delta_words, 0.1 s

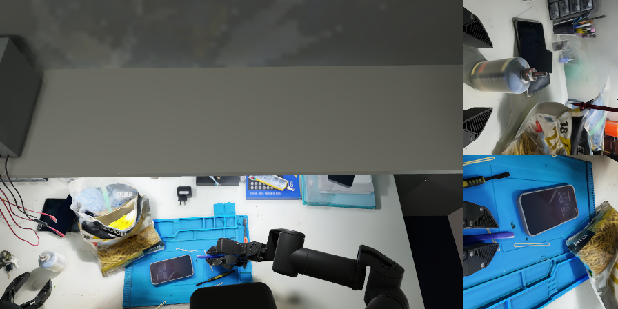R -83 1275 250, -71 70 6, 7 -1 100, 21. L -638 1214 166, 26 44 86, 96 0 -29, 78. Camera 1296, -1 89 45, 100 1 0

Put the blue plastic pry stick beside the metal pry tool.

R right 0 open 1 L right 0 tipaway 0 open 1
